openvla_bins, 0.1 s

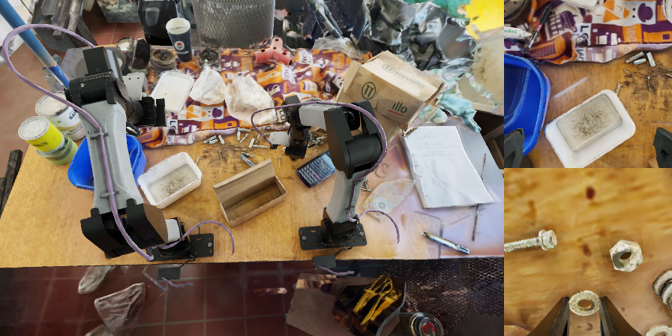R 152 -44 989, 2 46 89, 27 -86 44, 20. L -278 -127 718, -2 1 100, 100 -8 2, 90. Camera 874, 0 -45 -89

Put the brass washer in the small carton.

128 126 125 128 128 127 51 128 128 128 128 128 128 255
